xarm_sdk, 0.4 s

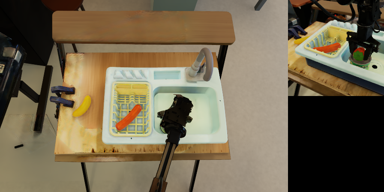R 316 -108 71, 1 0 -100, 16 99 0, 35. Camera 145 3 766, 34 -3 -94, 0 -100 4
arm.set_servo_cartesian([315.7, -107.8, 71.2, 179.8, 0.6, 170.7])
arm.set_gripper_position(578)

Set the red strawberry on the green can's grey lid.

arm.set_servo_cartesian([315.4, -108.5, 71.1, 180.3, 0.5, 170.8])
arm.set_gripper_position(849)
